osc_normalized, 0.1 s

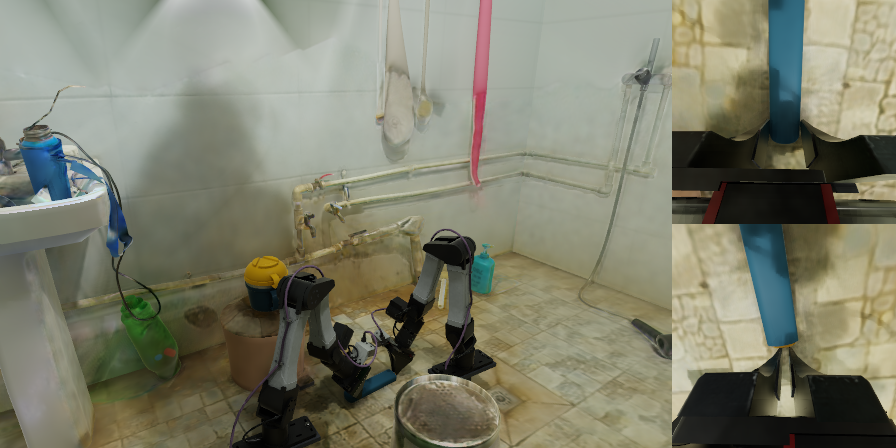R 171 -180 23, 2 57 -82, 100 -5 -1, 9. L 149 -8 24, 8 -65 -76, -99 -13 0, 48. Camera -817 584 958, 83 -45 -32, -48 -88 0

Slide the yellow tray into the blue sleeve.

[-0.001, 0.005, -0.003, -0.012, -0.003, -0.003, 0.80, 0.000, 0.000, 0.000, 0.000, 0.000, 0.000, 0.93]
